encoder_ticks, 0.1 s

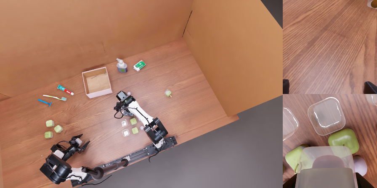R joints 20 99 74 -63 -3 -41, 297 -140 116, 1 5 -100, 87 -50 -1, 46. L joints 33 104 32 -31 65 103, 240 224 51, 42 -81 -41, -89 -47 1, 70. Camera 3 -113 1429, 28 -11 -95, -37 -93 0
2272,3177,2888,1333,2018,1580,46,2429,3229,2415,1698,2786,3215,70

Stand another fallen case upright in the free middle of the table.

2353,3231,2948,1285,2088,1532,42,2429,3229,2415,1698,2786,3215,70
